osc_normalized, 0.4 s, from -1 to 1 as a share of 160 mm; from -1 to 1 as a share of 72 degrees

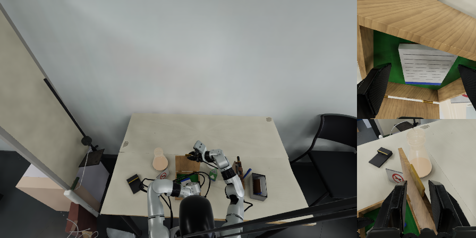R 398 -2 223, 31 82 -49, 91 -41 -11, 24. L 281 2 65, 38 14 -91, -34 94 0, 78. Camera -116 59 1077, 68 0 -73, -1 -100 -1

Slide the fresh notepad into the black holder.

[0.000, 0.001, 0.003, 0.000, 0.000, 0.000, 0.41, -0.002, -0.001, 0.001, 0.000, 0.000, 0.000, -0.87]
